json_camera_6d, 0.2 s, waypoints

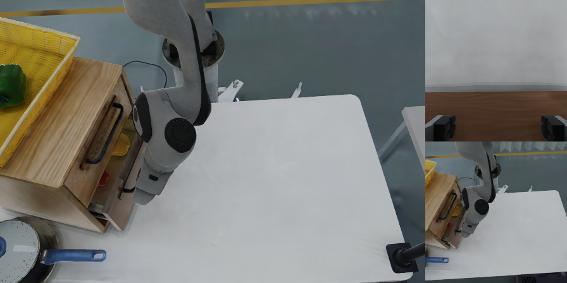R -176 84 961, -39 35 85, -27 84 -47, 78. Camera 997, -2 -48 -88
{"arm": {"position": [-0.176, 0.084, 0.961], "rotation": [0.879, 0.415, 0.234, -0.271, 0.839, -0.471], "gripper": 0.078}}

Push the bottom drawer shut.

{"arm": {"position": [-0.213, 0.062, 0.965], "rotation": [0.883, 0.405, 0.238, -0.265, 0.848, -0.460], "gripper": 0.078}}
